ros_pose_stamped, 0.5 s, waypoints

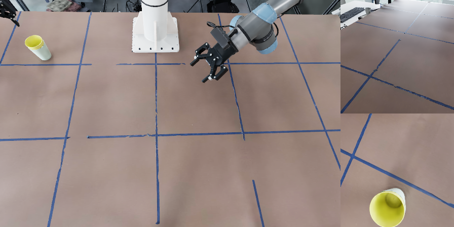R 167 -627 194, -5 12 -99, 42 -90 -13, 87. L 403 163 189, 32 -70 -64, -91 -41 0, 87. Camera 848 4 805, -40 6 -91, 5 100 5
right_pose: {position: {x: 0.1665, y: -0.6268, z: 0.1943}, orientation: {x: -0.975, y: -0.214, z: 0.014, w: 0.064}}
right_gripper: {position: 0.0866}
left_pose: {position: {x: 0.4034, y: 0.1631, z: 0.1885}, orientation: {x: 0.762, y: -0.490, z: 0.355, w: 0.229}}
left_gripper: {position: 0.0874}

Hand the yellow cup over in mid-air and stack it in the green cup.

right_pose: {position: {x: 0.1663, y: -0.6265, z: 0.2027}, orientation: {x: -0.975, y: -0.213, z: 0.014, w: 0.067}}
right_gripper: {position: 0.0881}
left_pose: {position: {x: 0.4037, y: 0.1631, z: 0.1887}, orientation: {x: 0.765, y: -0.488, z: 0.353, w: 0.227}}
left_gripper: {position: 0.0882}
